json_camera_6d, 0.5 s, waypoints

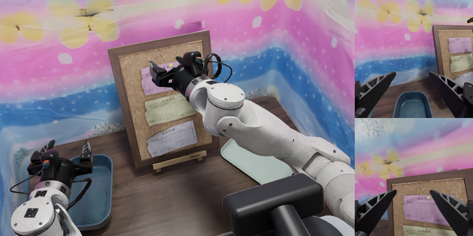R -33 -148 806, -53 -55 64, 84 -25 48, 82. L -285 71 783, -4 -60 80, 100 -1 3, 82. Camera 926, 0 -64 -77
{"right": {"position": [-0.033, -0.148, 0.806], "rotation": [0.105, -0.795, -0.598, 0.842, -0.250, 0.479], "gripper": 0.082}, "left": {"position": [-0.285, 0.071, 0.783], "rotation": [0.010, -0.801, -0.599, 0.999, -0.013, 0.034], "gripper": 0.082}}

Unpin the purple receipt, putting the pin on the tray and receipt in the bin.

{"right": {"position": [0.004, -0.132, 0.847], "rotation": [-0.087, -0.837, -0.540, 0.960, -0.215, 0.180], "gripper": 0.082}, "left": {"position": [-0.282, 0.067, 0.783], "rotation": [0.011, -0.796, -0.606, 1.000, -0.007, 0.028], "gripper": 0.082}}
